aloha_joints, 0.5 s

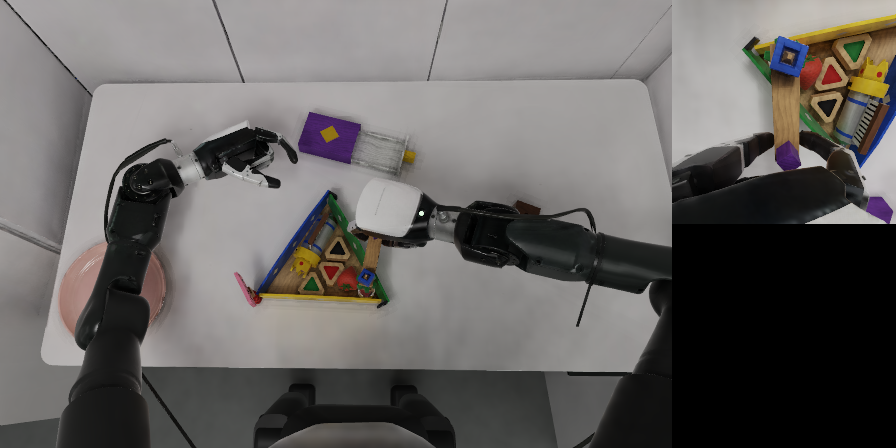R joints -53 -46 76 -17 -25 3 13, 373 -56 96, -1 5 -100, 26 96 4, 21, tips -11 132 169, -8 176 167, -14 119 104, -35 126 109, -55 129 107. L joints -41 27 -24 48 -25 -13 -55, 492 100 121, -54 -83 -15, 84 -54 -1, 39, tips 3 120 175, 1 182 172, 10 120 106, 31 124 110, 49 127 105. Camera 150 -7 849, 32 2 -95, -2 -100 -3
[-0.724, 0.474, -0.425, 0.837, -0.434, -0.219, -0.958, 0.41, 0.003, 0.120, 0.175, 0.001, 0.182, 0.172, 0.010, 0.120, 0.106, 0.031, 0.124, 0.110, 0.049, 0.127, 0.105, -0.930, -0.809, 1.323, -0.305, -0.428, 0.047, 0.226, 0.21, -0.011, 0.132, 0.169, -0.008, 0.176, 0.167, -0.014, 0.119, 0.104, -0.035, 0.126, 0.109, -0.055, 0.129, 0.107]

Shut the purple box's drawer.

[-0.724, 0.474, -0.425, 0.837, -0.434, -0.219, -0.958, 0.49, 0.003, 0.120, 0.175, 0.001, 0.181, 0.172, 0.010, 0.120, 0.106, 0.031, 0.124, 0.110, 0.049, 0.127, 0.105, -0.934, -0.814, 1.319, -0.314, -0.427, 0.051, 0.230, 0.52, -0.012, 0.120, 0.172, -0.010, 0.186, 0.169, -0.014, 0.119, 0.104, -0.035, 0.126, 0.109, -0.055, 0.129, 0.106]
